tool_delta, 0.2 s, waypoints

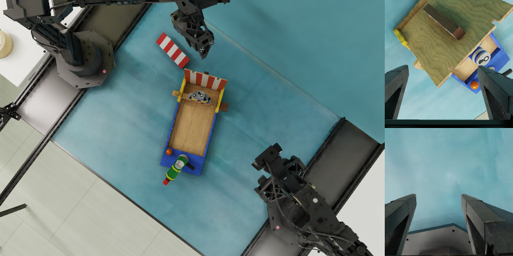R 242 900 -83, -13 98 16, 76 0 65, 40. L 20 840 287, 27 88 -39, 51 -48 -72, 60. Camera 1068, 0 100 6, 100 0 0

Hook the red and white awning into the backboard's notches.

R500500500500500500501 L492486478507522539501
